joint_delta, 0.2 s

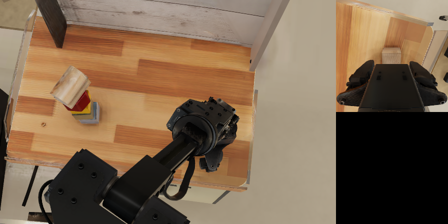R joints -27 15 40 3 35 47, 228 -125 41, 1 -1 -100, -97 -23 -1, 56. Camera 70 -84 801, 26 3 -97, 11 -99 0

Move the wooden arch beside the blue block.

R504525506508476496499
